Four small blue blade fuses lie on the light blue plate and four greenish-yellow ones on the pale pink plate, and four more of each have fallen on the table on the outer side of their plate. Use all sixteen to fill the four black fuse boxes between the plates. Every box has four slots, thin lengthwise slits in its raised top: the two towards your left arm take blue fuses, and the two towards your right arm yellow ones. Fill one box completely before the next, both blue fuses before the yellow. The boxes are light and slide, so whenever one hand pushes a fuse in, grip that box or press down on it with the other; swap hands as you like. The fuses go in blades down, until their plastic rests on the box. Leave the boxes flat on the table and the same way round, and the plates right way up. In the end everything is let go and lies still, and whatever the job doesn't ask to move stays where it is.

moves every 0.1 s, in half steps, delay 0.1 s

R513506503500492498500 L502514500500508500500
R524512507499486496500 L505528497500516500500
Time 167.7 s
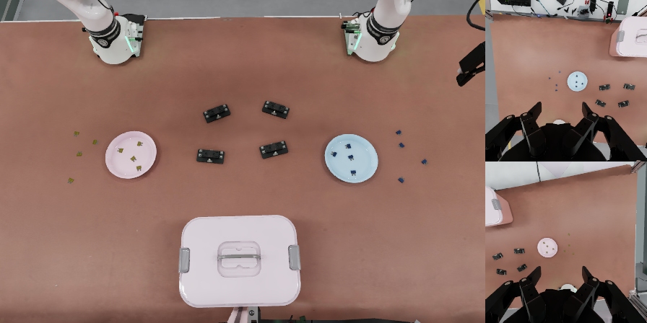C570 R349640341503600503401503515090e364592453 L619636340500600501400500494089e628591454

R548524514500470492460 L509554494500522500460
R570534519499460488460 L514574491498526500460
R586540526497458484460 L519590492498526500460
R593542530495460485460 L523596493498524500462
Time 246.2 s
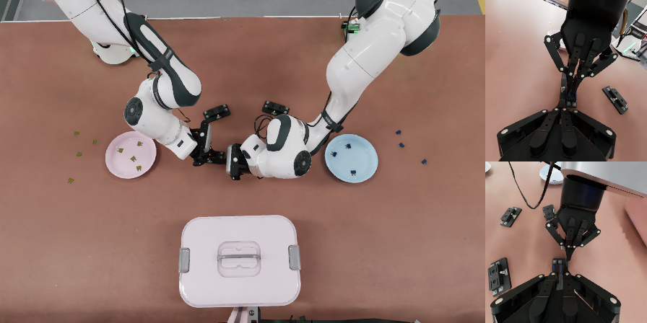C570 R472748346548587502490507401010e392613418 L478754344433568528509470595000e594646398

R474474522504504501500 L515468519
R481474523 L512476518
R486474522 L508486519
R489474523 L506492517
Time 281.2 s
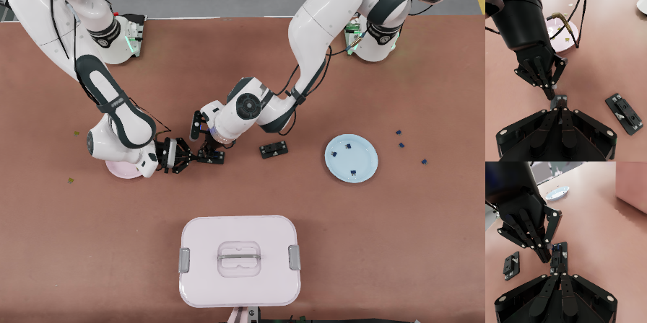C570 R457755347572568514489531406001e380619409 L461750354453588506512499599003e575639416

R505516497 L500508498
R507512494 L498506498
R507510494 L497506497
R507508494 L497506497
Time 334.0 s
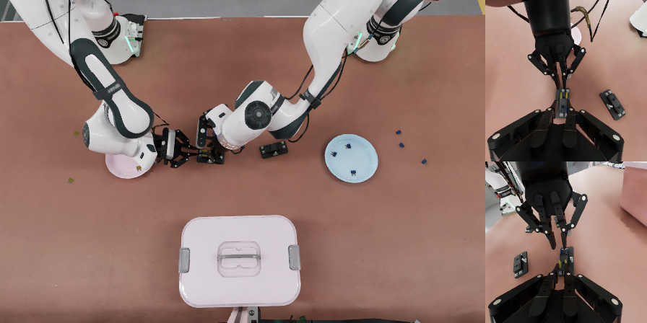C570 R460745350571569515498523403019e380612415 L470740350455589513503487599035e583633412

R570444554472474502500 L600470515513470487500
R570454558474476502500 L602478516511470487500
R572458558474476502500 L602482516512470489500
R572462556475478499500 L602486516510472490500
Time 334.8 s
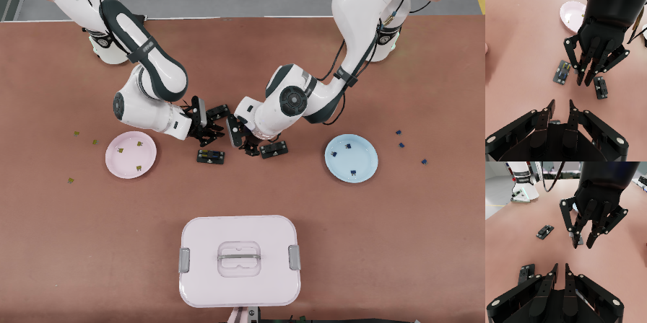C570 R481736363567573515517504402019e386607424 L496735353462592512476477595035e594616419

R560470540481484498500 L569490505505478495500
R563470541481484498500 L573490506503478495500
R566470540481482496500 L575490506505476495500
R575470543479480497500 L581490506505472495500
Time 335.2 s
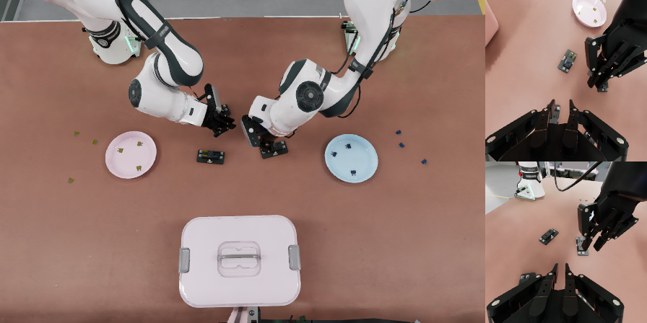C570 R491733371566574514526496404019e390606427 L509735355465593512463475590035e598610423

R565472533483484496500 L566490504503476495500
R571472533481482496500 L571488505503476495500
R575474534479480497500 L575488506505474495500
R582474537477478497500 L583490506505472493500
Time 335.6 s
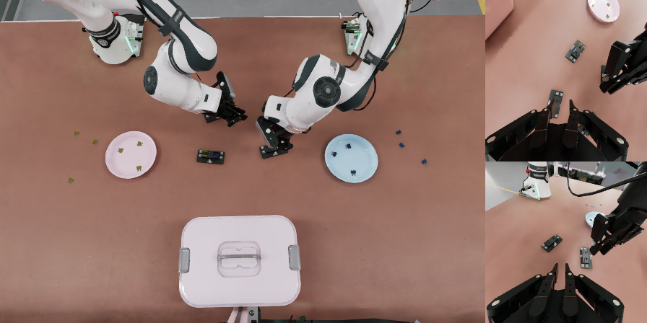C570 R501730377565575514534488407019e393606429 L521735356468594511452474584035e603606427

R568480528483482498500 L564490502503478495500
R565486526483482498500 L566490504503476495500
R562490521483480498500 L570490503503474495500
R566492522481478498500 L581492504503472495500
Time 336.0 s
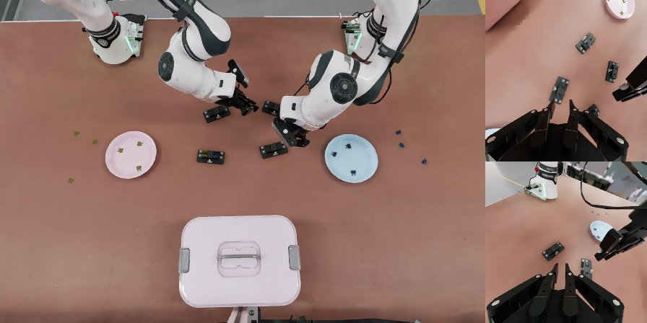C570 R510727383564576513542480412019e396606431 L533735358471595510441473576035e607602431

R557496516485484499500 L562490501501478496500
R554500514485482497500 L566490502501476496500
R550504511485482497500 L568490501501474496500
R549504509483478498500 L580492502503472493500
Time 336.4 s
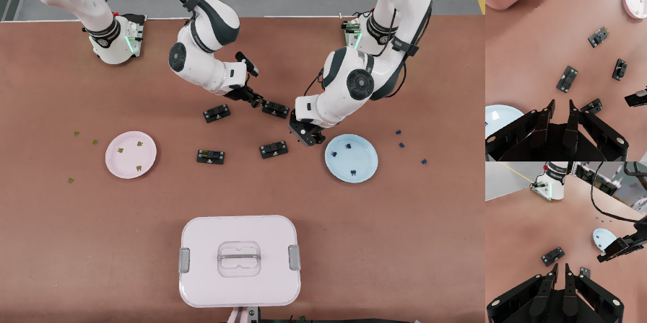C570 R516725387562577513550474417019e398607432 L544735360473596510431474567035e610600434

R542504505485482499500 L561490499501478496500
R537504502485482497500 L567490497499478496500
R533506499483480498500 L571490498499476494500
R528506498481478498500 L582494500500472492500
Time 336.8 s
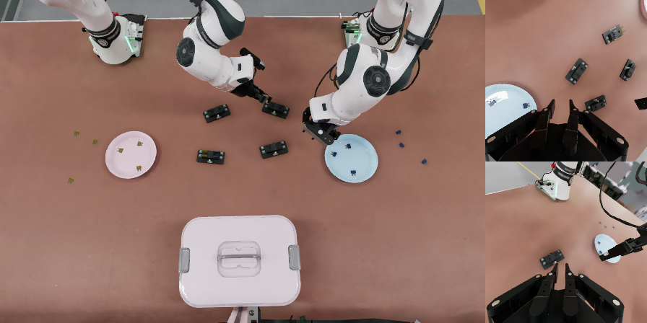C570 R519725389561578513556468424019e400607432 L555736361475596509422474558035e614597437

R526508496485482499500 L565492498499480494500
R521508495489488498500 L569492497498480492500
R519508492493492497500 L575492496498478492500
R514508491496494499500 L587494497500474490500
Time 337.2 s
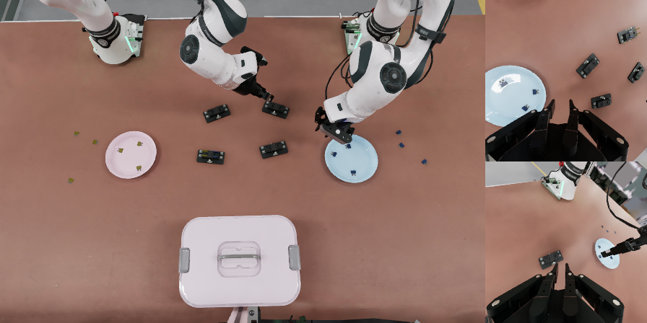C570 R521725390560579512561464429019e400608432 L565737363476597508416475548035e617596440

R514508491 L568494493498482492500
R514508491 L572494494498480490500
R514508491 L574494494498478490500
R515508493 L587496495497474488500
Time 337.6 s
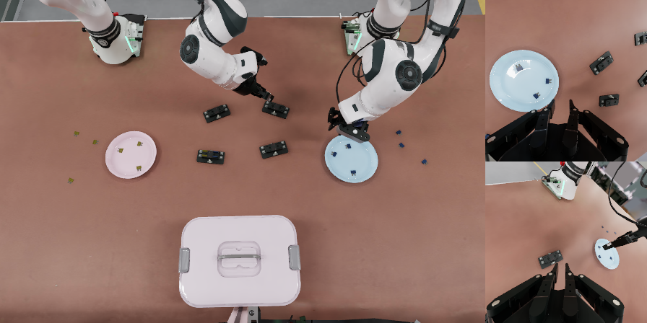C570 R521725389560579512561464430019e401608432 L578738365479597508409478535035e620595443

R513508493 L568494493496482493500
R512506497 L572494492496480493500
R506502499 L576494493496478491500
L589496494498474490500
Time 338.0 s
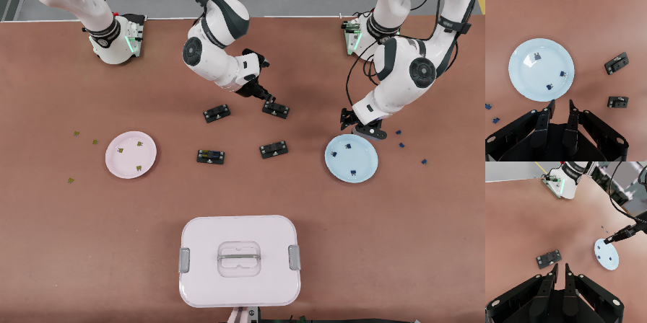C570 R522726389560579512562463431019e402609432 L588739366481598507405480525035e623594445

L570494491496482493500
L572496492496480493500
L576498491496478491500
L588500492497474488500
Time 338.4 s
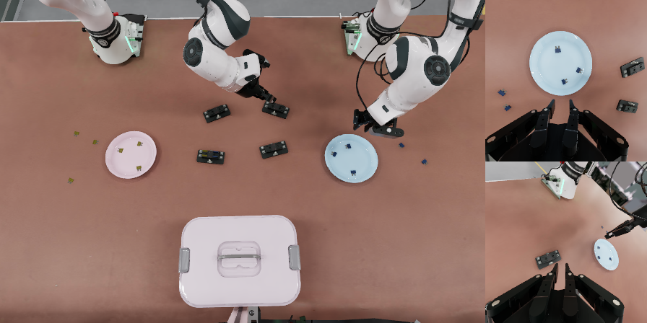C570 R523726388561579512562463431019e402609431 L601741368484599506402484511035e626593446

L570496491496482491500
L574498490496480493500
L576500491496478491500
L588504492496474491500
